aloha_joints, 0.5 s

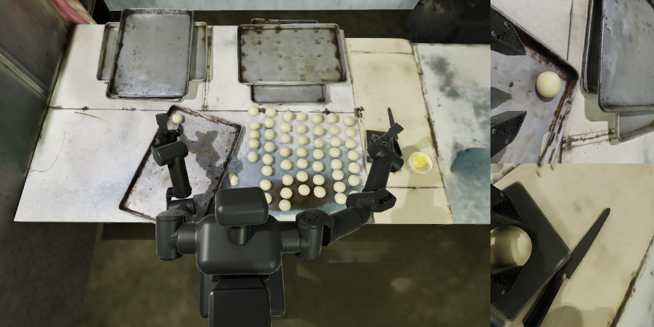R joints -42 -60 25 -45 -81 38 -25, 519 -764 57, 46 -50 -73, -73 -68 0, 54. L joints -25 4 6 -116 -36 89 -37, 567 358 111, 72 9 -68, 11 -99 0, 72. Camera -33 -8 1274, 33 -1 -95, 0 -100 1
[-0.428, 0.070, 0.109, -2.018, -0.620, 1.560, -0.650, 0.67, -0.728, -1.045, 0.438, -0.780, -1.416, 0.666, -0.438, 0.50]

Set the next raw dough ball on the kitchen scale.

[-0.428, 0.070, 0.109, -2.018, -0.620, 1.560, -0.650, 0.67, -0.741, -1.032, 0.448, -0.756, -1.401, 0.658, -0.423, 0.66]
